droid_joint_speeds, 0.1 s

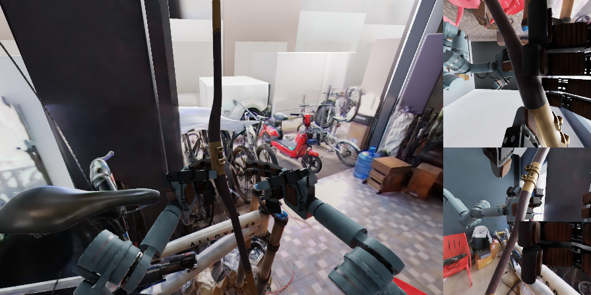R joints 112 -89 50 122 -31 -67 -65, 432 -215 1375, -3 100 0, -87 -2 49, 144, tips -78 -43 124, -126 -204 91, -100 -216 88, -14 -81 61, 5 -92 53. L joints -125 -107 -51 80 27 -28 50, 474 -120 1406, -42 -87 24, 83 -48 -30, 32, tips -72 81 102, -78 128 113, -50 129 109, -12 82 60, 8 92 53. Torso joints 371. Base. Head -15 25. Camera 43 -13 1697, 87 -23 -44, -26 -96 -1

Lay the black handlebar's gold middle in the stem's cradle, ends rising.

[-0.35, -0.02, 0.00, -0.20, -0.54, 0.45, 0.19, 0.00, 0.000, 0.000, 0.000, 0.000, 0.000, 0.000, 0.000, 0.000, 0.000, 0.000, 0.000, 0.000, 0.000, 0.000, 0.000, 0.00, 0.00, 0.00, 0.00, 0.00, 0.00, 0.00, 1.00, 0.000, 0.000, 0.000, 0.000, 0.000, 0.000, 0.000, 0.000, 0.000, 0.000, 0.000, 0.000, 0.000, 0.000, 0.000, 0.000, 0.000, 0.000, 0.00, 0.00, 0.00]
